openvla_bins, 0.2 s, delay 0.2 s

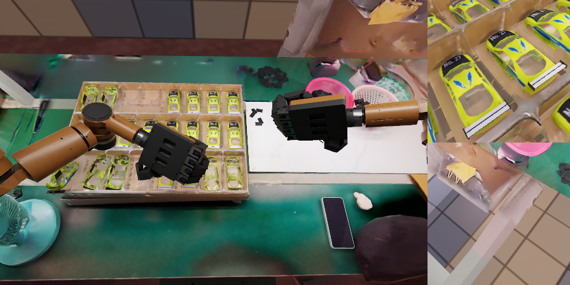R 272 -114 634, 31 -63 71, 93 35 -9, 73, tips -96 -70 152, -119 -144 154, -95 -164 153, -37 -90 44, -19 -109 35. L -82 72 686, 16 5 99, 98 -12 -15, 52, tips -96 74 149, -104 126 153, -80 145 151, -37 90 43, -19 109 35. Camera 776, 3 -41 -91

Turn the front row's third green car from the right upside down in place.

128 128 128 128 128 128 122 128 128 128 128 128 128 128 128 128 128 128 128 128 128 128 128 128 129 128 128 128 87 128 128 128 128 128 128 128 128 128 128 128 128 128 128 128
